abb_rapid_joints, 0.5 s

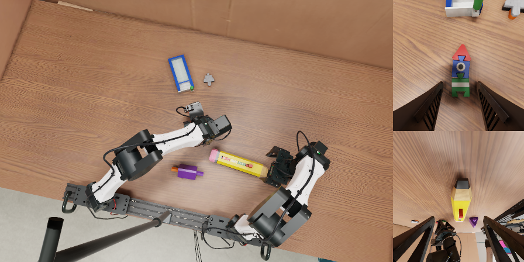R joints -31 99 62 -70 -26 61, 238 -310 87, 4 47 -88, -100 10 0, 85. L joints -48 131 92 -46 -32 -77, 362 -23 15, 44 28 -85, 50 -86 -3, 57. Camera 55 -100 1172, 23 5 -97, 21 -98 0
T_ROB_R: MoveAbsJ [-30.8,98.7,62.0,-69.6,-25.6,61.3], vmax, fine, tool0;
T_ROB_R: g_MoveTo 85.1;
T_ROB_L: MoveAbsJ [-48.4,131.0,91.7,-45.6,-31.7,-77.2], vmax, fine, tool0;
T_ROB_L: g_MoveTo 57.0;

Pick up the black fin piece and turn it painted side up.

T_ROB_R: g_MoveTo 84.9;
T_ROB_L: MoveAbsJ [-48.9,130.3,98.7,-53.0,-31.8,-77.5], vmax, fine, tool0;
T_ROB_L: g_MoveTo 57.9;
